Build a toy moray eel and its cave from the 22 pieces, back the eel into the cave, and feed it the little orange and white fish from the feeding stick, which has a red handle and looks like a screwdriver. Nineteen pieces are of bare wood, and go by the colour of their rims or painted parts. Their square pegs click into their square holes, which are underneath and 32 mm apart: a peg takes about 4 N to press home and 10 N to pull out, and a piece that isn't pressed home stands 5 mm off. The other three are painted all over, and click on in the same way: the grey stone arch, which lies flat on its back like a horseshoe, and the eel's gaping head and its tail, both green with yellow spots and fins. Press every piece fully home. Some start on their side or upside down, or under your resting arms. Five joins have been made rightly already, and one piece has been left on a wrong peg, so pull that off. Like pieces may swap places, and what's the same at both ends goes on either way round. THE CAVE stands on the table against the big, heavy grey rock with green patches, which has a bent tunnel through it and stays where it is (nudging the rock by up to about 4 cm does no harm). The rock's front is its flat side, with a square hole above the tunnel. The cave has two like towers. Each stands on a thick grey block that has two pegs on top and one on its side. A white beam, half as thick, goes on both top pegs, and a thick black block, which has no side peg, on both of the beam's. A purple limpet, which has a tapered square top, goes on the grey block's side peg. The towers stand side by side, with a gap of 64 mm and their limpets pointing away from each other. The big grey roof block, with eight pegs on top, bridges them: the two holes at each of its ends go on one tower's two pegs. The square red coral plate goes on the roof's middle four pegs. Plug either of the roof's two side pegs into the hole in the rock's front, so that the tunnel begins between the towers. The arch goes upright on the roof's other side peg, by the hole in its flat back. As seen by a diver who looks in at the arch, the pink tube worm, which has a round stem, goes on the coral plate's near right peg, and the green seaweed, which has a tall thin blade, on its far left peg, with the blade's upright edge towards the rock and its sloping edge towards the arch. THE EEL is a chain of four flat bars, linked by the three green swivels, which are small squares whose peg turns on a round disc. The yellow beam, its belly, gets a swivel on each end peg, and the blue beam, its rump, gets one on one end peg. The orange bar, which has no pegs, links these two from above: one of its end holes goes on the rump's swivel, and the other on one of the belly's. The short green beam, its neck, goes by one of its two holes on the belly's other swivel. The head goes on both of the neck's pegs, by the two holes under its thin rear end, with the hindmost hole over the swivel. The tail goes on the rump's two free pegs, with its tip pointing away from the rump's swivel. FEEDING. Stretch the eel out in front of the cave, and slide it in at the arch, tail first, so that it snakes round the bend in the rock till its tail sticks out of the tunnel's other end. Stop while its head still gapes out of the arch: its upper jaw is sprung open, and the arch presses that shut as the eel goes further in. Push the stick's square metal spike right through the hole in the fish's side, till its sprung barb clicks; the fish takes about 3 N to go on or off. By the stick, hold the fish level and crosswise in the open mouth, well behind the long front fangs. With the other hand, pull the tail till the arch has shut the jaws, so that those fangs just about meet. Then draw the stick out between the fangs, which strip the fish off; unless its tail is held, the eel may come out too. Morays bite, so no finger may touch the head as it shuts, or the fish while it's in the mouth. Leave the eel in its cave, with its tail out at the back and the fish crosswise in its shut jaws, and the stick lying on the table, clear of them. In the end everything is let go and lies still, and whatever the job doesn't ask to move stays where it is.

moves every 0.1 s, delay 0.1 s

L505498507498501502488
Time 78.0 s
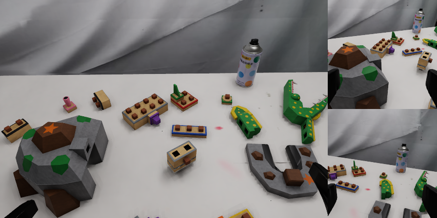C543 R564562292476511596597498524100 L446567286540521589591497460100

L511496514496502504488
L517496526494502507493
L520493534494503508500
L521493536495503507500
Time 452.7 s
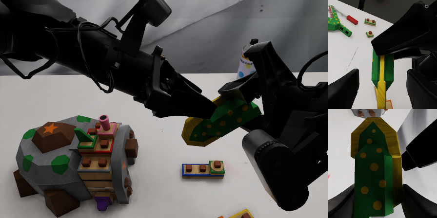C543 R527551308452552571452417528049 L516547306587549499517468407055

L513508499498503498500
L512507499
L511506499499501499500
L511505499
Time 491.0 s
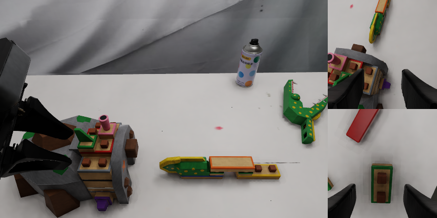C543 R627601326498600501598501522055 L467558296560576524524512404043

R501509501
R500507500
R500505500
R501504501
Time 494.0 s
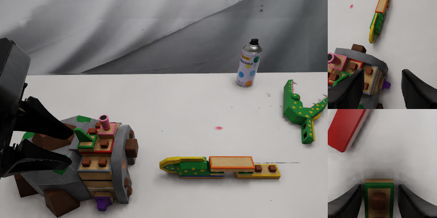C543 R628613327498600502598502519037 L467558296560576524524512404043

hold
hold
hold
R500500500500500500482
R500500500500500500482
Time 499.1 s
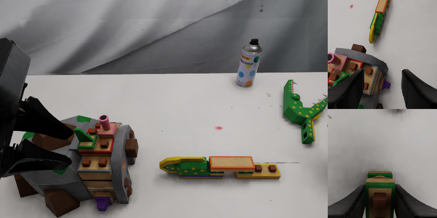C543 R604607317498600501579501561031 L467558296560576524524512404043

R500502499
R499502500
R499502500
R499502500
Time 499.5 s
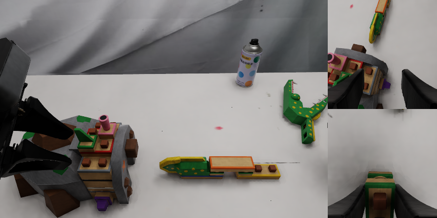C543 R604607317498600501578501562031 L467558296560576524524512404043

R499502500
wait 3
R499506496498501501490
R498510493496500502490
R497512492495500502490
R496513490495500502490
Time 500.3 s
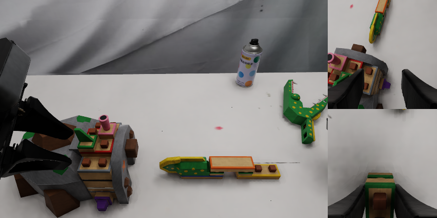C543 R604609317497600501578502562031 L467558296560576524524512404043

R497511490495500502490
R497510490495500502490
R497510490495500502490
R497510491495500502490
R498506495498500501490
R500501499500500500490
R500500500
R501498501501501500490
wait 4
R500490500
R500481499
R489473502500494500490
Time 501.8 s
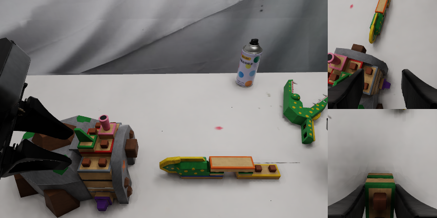C543 R604608317496600501579502562031 L467558296560576524524512404043

R480467505500487499490
R470472508500481499490
R463479509500477498490
R462485508501476498490
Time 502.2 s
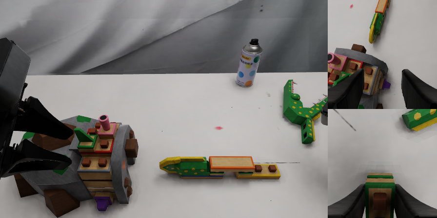C543 R597602318495600500570503571031 L467558296560576524524512404043

R462487507501475498490
R463487504501475498490
R462488502501475498490
R462488500501475498490
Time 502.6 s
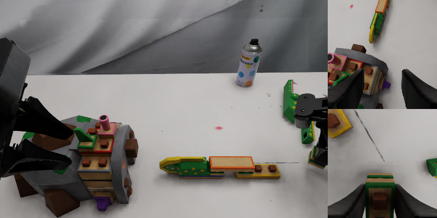C543 R583601320495600499549503587031 L467558296560576524524512404043

R463488498501475498490
R465489495500476498490
R469489494500479498490
R476490495500483498490
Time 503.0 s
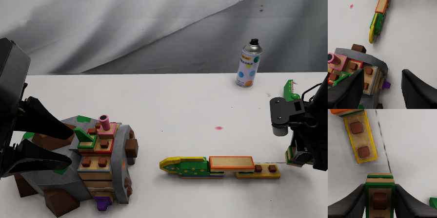C543 R571600319495600499525502597031 L467558296560576524524512404043

R482492495501486498490
R485494496501487498490
R488495496501489498490
R490496497501490498490
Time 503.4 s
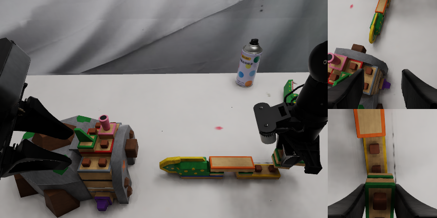C543 R563599317496600498509503600031 L467558296560576524524512404043

R492496498501492498490
R496498500502494498490
R499501500502496498490
R501503500501497498490
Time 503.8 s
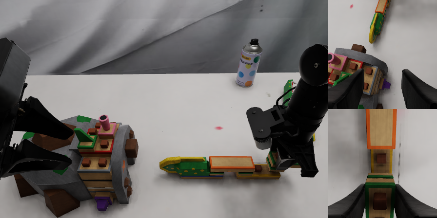C543 R561600316496600497504503600031 L467558296560576524524512404043

R501503502501498499490
R501501502
hold
R502498500
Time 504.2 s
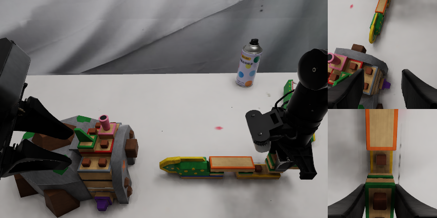C543 R561601316497600498504502600031 L467558296560576524524512404043

R502498500
R501498500
R501498500
R501498501
R500498501
R499498501
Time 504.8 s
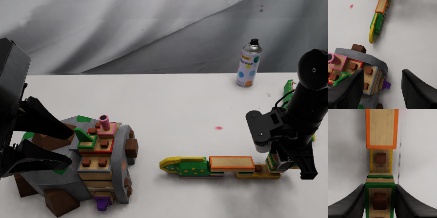C543 R561601317497600498503502600031 L467558296560576524524512404043

R499498501
R499498501
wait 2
R500499501
R500500500
R500501500
hold
R500502500
R500503500
R500503499
R501504499
R501505499
R500505498
R501506498
R501507497
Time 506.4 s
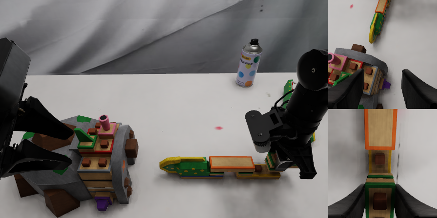C543 R561601317497600499502501600031 L467558296560576524524512404043

R501508497
R500509497
R500509497
R500508496
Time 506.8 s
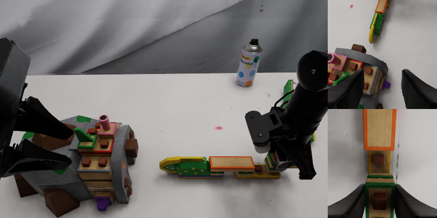C543 R561602317497600500502500600031 L467558296560576524524512404043

R501507496
R501507496
R501507496
R501507496
R501507496
R501506496
R500506496
R501506496
R501506496
R501506496
R500506497
R500506497
R501506496
R501506496
R500506497
R501503497
R501500497
R501501496
R501501495
R501501496
R501501495
R501501494
R501501494
R501501494
R501501495
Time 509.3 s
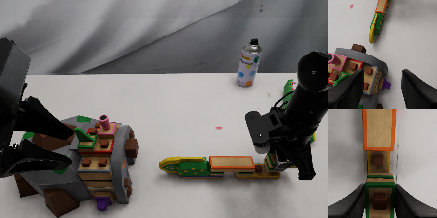C543 R561602317497600500502500600031 L467558296560576524524512404043

R500503498
R500504501
R500503500
R500504500
R500506500
R500506500
R500506499
R500506498
R500506498
R500506498
R500506498
R500506498
R500506498
R500506498
R500506498
R500506498
R500506498
R500506498
R501500498
R501495497
R501491497
R501487498
R501491500
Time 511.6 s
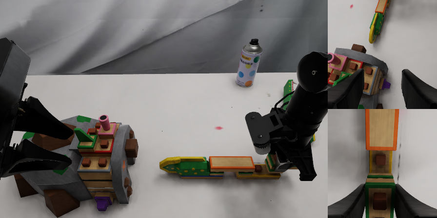C543 R561602316497600498502503600031 L467558296560576524524512404043

R500494504
R499496506
R499497506
R500497506
R500497505
R500496505
R500496505
R500496504
R499496504
R499497504
R500497504
R500497504
R499497504
R499497503
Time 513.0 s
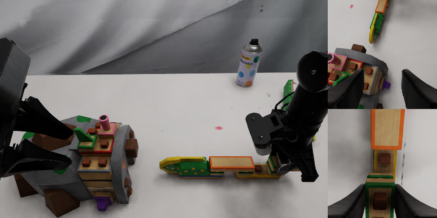C543 R561602316498600497502503600031 L467558296560576524524512404043

R500498502
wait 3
R499499500
R499500501
hold
R500501501
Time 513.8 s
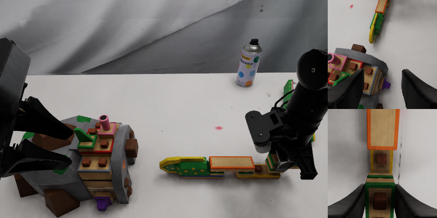C543 R561601316497600498502502600031 L467558296560576524524512404043

R500502500
R500503499
R500504499
R500504499
R501505498
R501506498
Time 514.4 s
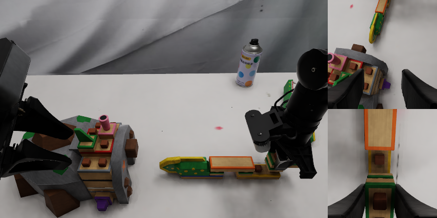C543 R561601317497600499502501600031 L467558296560576524524512404043

R501507497
R500508496
R501509496
R502510495
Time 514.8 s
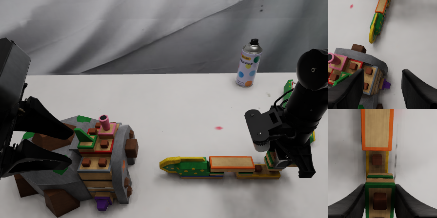C543 R561601318497600500502500600031 L467558296560576524524512404043

R502509495
R501508494497500500490
R501507494497501500490
R501507494
R502507494
R502507494
R501506495
R502506495
R501506495
R501505495
R501505495
R501505496
R501505496
R501505495
R501505495
R501505496
R501505495
R501501493
R501496491
R501494491
R500493493
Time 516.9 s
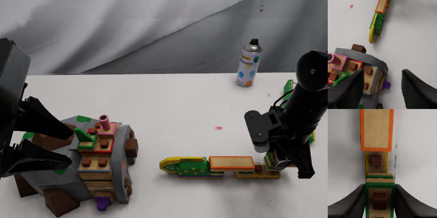C543 R561602318497600500502500600031 L467558296560576524524512404043

R500494494
R500495495
R500496496
R500496499
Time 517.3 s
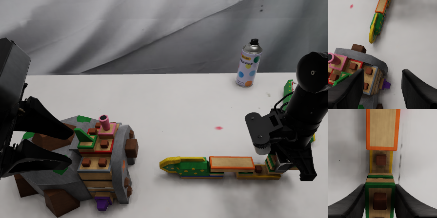C543 R561602316497600498502502600031 L467558296560576524524512404043

R499496500
R499496501
R499496502
R499497502
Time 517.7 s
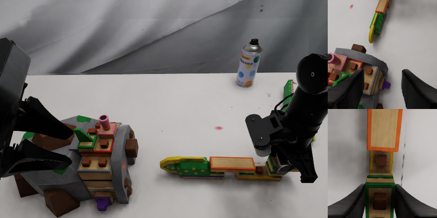C543 R561603315497600497502503600031 L467558296560576524524512404043

R499497503
R499497503
R499497503
R499497503
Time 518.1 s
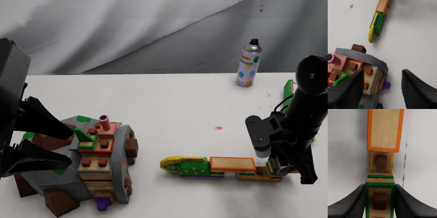C543 R561603315498600497502503600031 L467558296560576524524512404043

R499498503
R499499502
R499499502
R499500503
R499500502
R499499502
R499499503
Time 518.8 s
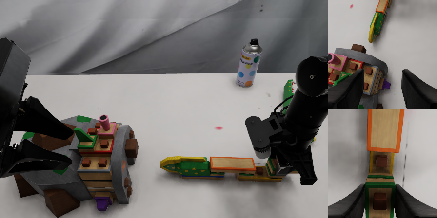C543 R561604315498600497502503600031 L467558296560576524524512404043

R499498502
R499498502
R499498502
R499499502
R499499502
R499499502
R499499502
R499499502
R499499502
R499499502
R499499502
R500503498499500500490
R501508495497501500490
R502510493496501499490
R502512490495502499490
R502510491496502499490
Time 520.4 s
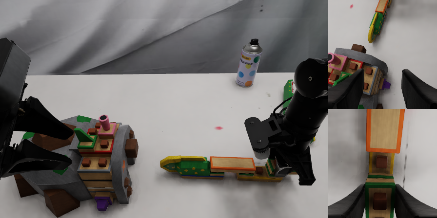C543 R561605315498600497503503600031 L467558296560576524524512404043

R502509491496501499490
R502509491496500499490
R502509491496500499490
R501505495498500500490
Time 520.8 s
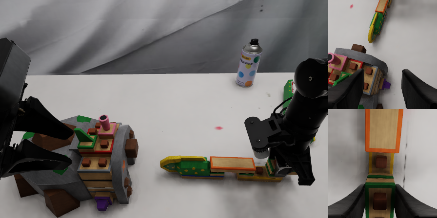C543 R561605315498600497504504600031 L467558296560576524524512404043

R500501499500500500490
R500499500501500500490
R500498501
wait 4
R500499500501500501514
R500499500501500501514
R500499500501500500509
R501499497
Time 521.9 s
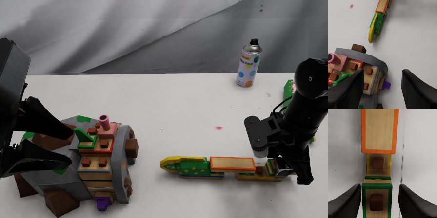C543 R561605316497600498504502600043 L467558296560576524524512404043

R501499497
R501499497
R501498499
R500499499
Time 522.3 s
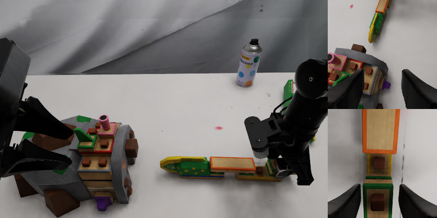C543 R561605316497600498504502600043 L467558296560576524524512404043

hold
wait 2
R500491500
R500482499
R503472502499505501500
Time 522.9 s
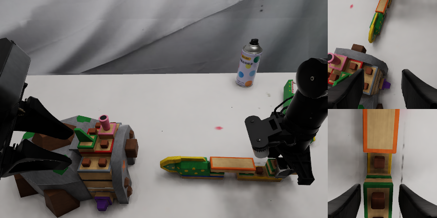C543 R561603316497600499504502600043 L467558296560576524524512404043

R505466507499511501500
R508475512500518501500
R510485514500522502500
R511495515500524502500
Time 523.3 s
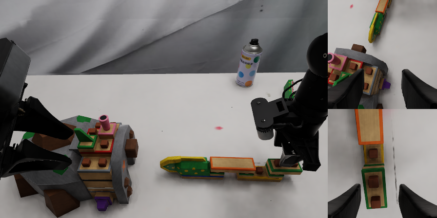C543 R563595318496600500520501598043 L467558296560576524524512404043

R511499516499525502500
R511502516499525503500
R512503517499525503500
R512503517499525503500
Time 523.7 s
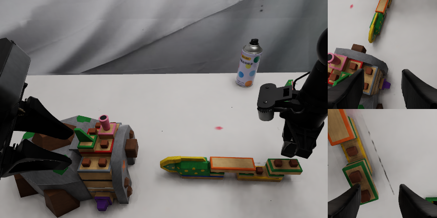C543 R567594323495600501542501591043 L467558296560576524524512404043

R512503517499525503500
R513503517499525503500
R513503517499525503500
R514503517499525503500
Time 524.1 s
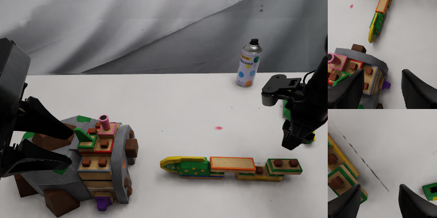C543 R571595328494600503565502576043 L467558296560576524524512404043

R515503516499525503500
R515503515499525503500
R516503515499525503500
R516503515499525504500
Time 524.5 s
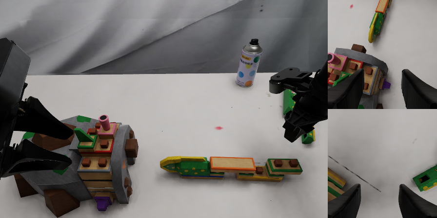C543 R575596333493600505584504555043 L467558296560576524524512404043

R517503515499525504500
R517503515499525504500
R518503514499525503500
R518503514499525504500
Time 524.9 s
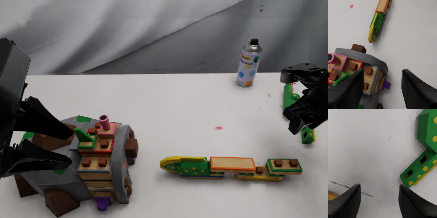C543 R581596337491599507595506530043 L467558296560576524524512404043

R519503514499525504500
R520503513499524504500
R520503513499524504500
R521503513499525504500
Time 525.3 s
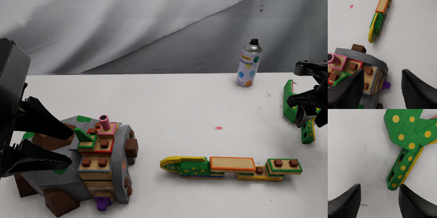C543 R587597342491599509600509503043 L467558296560576524524512404043

R520503512499524504500
R514503509500517503500
R512504508500514503500
R510505508500512502500
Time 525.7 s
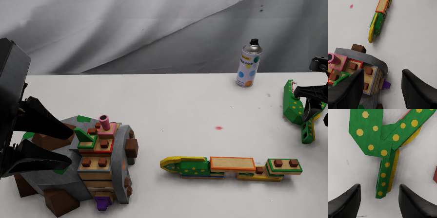C543 R593598345490599511597512479043 L467558296560576524524512404043

R510505508500512502500
R510505507500511502500
R507506506500507502500
R503508506500503501500
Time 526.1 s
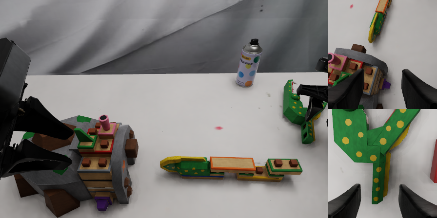C543 R596599346490599511594513468043 L467558296560576524524512404043

R501509506
R500509507
R500507506
R500505505
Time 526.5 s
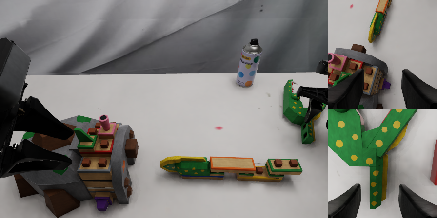C543 R596601346490599510593513466043 L467558296560576524524512404043

R499503504
R499504504
R499504503
R499503503
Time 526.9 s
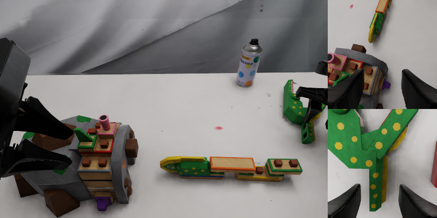C543 R596602347490599511593513466043 L467558296560576524524512404043

R500500503
R500499502
R500499502
hold
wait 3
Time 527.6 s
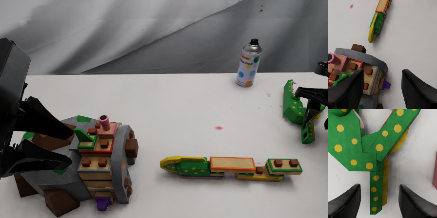C543 R596602347490599511593513466043 L467558296560576524524512404043

hold
R499507502
R499513503501500500500
R499513503
R499513501
R498514498
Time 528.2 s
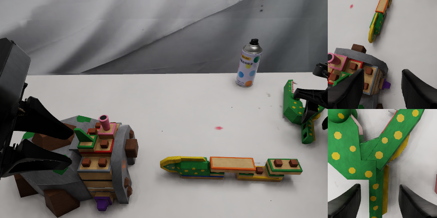C543 R597605349490599513593514466043 L467558296560576524524512404043

R497514497
R497513497
R496512497
R496512497
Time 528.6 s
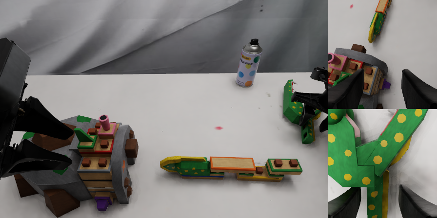C543 R596609350490599513593514465044 L467558296560576524524512404043

R496512497
R497510496499499500493
R497507496499500500493
R498504496
